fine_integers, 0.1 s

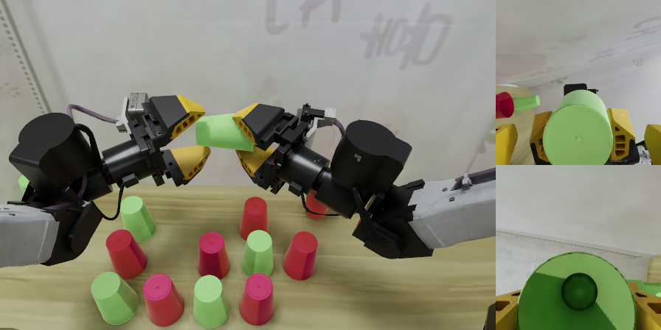R 277 37 250, 64 76 9, 17 -2 -99, 59. L 279 101 250, 45 -89 11, -22 1 98, 87. Camera -84 56 544, 70 -6 -71, -6 -100 2
27685,3702,25006,-14576,4149,-6743,5865,27854,10141,24970,14729,2039,5359,8737

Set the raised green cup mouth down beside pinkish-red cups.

27685,3700,25010,-14572,4141,-6728,4676,28209,9513,25111,14712,1932,5718,8836
